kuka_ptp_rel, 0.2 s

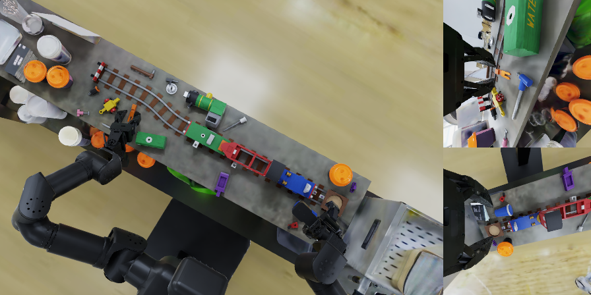R joints -132 -59 110 -127 -40 75 58, 448 -266 188, 25 0 -97, 95 -20 25, 83. L joints -16 118 -52 -126 -57 10 -31, 411 554 39, 63 33 -70, -45 89 2, 34. Camera 389 102 1438, 6 4 -100, 52 -85 0

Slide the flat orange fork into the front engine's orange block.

R: PTP_REL {A1 -0.26, A2 -0.01, A3 0.23, A4 0.01, A5 0.01, A6 -0.03, A7 0.08}
R: GRIP(84.0)
L: PTP_REL {A1 0.14, A2 -0.19, A3 -0.01, A4 0.10, A5 -0.04, A6 0.04, A7 -0.06}
L: GRIP(33.5)
